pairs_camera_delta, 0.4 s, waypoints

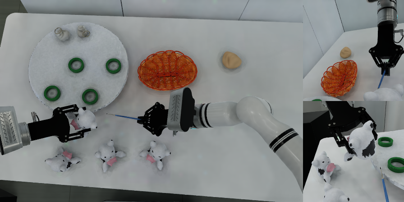R -28 54 834, -79 10 61, 13 -94 32, 3. L -182 50 782, 83 -19 52, 24 97 -3, 50. Camera 925, 0 -29 -96

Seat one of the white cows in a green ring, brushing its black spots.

R: position x=-34 y=-71 z=+29 rotation rx=+0.3 ry=+12.0 rz=+17.8 grip=-3 | L: position x=-30 y=-99 z=+19 rotation rx=-7.9 ry=-0.9 rz=-23.8 grip=-42
